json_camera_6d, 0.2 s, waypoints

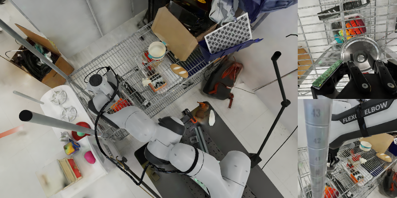R -278 -24 1302, -4 20 98, 52 84 -15, 39. Camera 1271, 0 -23 -97
{"arm": {"position": [-0.278, -0.024, 1.302], "rotation": [0.856, -0.497, 0.140, 0.515, 0.843, -0.155], "gripper": 0.039}}

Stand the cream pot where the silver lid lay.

{"arm": {"position": [-0.274, -0.034, 1.272], "rotation": [0.856, -0.500, 0.134, 0.516, 0.843, -0.154], "gripper": 0.038}}
